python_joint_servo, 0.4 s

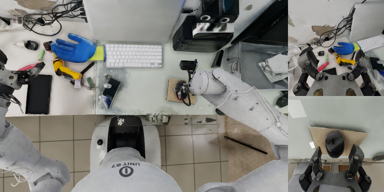R joints 24 -30 -35 -109 21 45 60, 361 -285 28, 1 0 -100, -1 -100 0, 92. L joints 85 -84 -122 -127 50 -33 -63, 455 339 212, 92 -27 -28, -28 -96 0, 120. Camera 298 2 733, 4 -12 -99, -1 -99 12
right.servo_j([0.411, -0.519, -0.604, -1.909, 0.366, 0.780, 1.041])
right.gripper.move(0.092)
left.servo_j([1.478, -1.464, -2.128, -2.219, 0.881, -0.570, -1.095])
left.gripper.move(0.120)

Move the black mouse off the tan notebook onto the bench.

right.servo_j([0.440, -0.532, -0.647, -1.908, 0.399, 0.773, 1.013])
